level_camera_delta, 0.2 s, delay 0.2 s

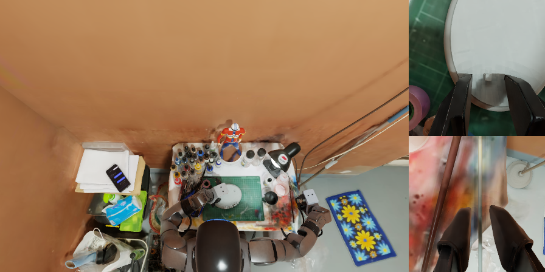R 466 1091 153, -11 90 43, 98 2 22, 18. L 61 1081 190, 43 89 17, 40 -2 -92, 29. Camera 1110, 0 90 43, 100 1 0

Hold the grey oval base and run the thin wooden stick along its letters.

R499508499500500500499 L503502501501501500499
